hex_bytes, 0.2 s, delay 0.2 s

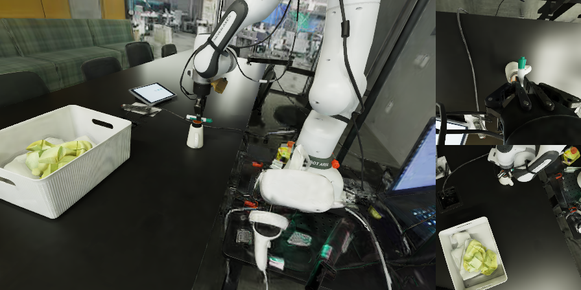R -25 423 902, 2 100 1, -18 1 -98, 17. Camera 575, 8 53 85, 99 -14 0

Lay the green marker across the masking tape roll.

802801806800800800FEE
